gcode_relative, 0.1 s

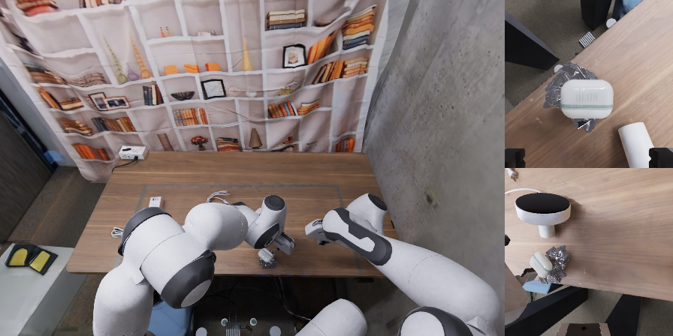R 339 -330 223, 0 42 -91, 0 -91 -42, 0. L 385 -148 137, 2 -1 -100, 65 76 1, 78. Camera -130 -68 1141, 67 0 -74, 0 -100 0

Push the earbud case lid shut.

T2 G91 G1 X0.2 Y-0.1 Z-0.5 A0.0 B0.0 C0.0 S77.7
